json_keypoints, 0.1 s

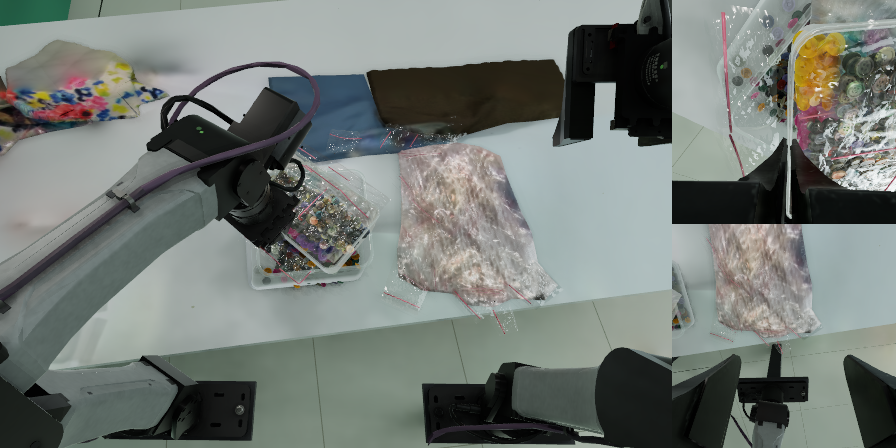R 270 -280 324, 48 -2 -87, -1 -100 2, 87. L 236 91 135, 28 7 -96, 75 -64 17, 2. Camera -16 3 701, 42 1 -91, 1 -100 0
{"right": {"points": [211.5, -277.1, 429.2, 270.2, -226.3, 323.2, 269.1, -333.3, 325.4]}, "left": {"points": [202.2, 82.8, 250.0, 244.4, 84.1, 137.1, 227.6, 98.4, 133.2]}}

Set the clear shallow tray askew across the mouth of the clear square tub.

{"right": {"points": [211.4, -277.1, 429.3, 270.1, -226.4, 323.2, 269.0, -333.4, 325.4]}, "left": {"points": [204.2, 82.8, 252.1, 248.1, 84.4, 140.0, 233.0, 96.9, 136.1]}}
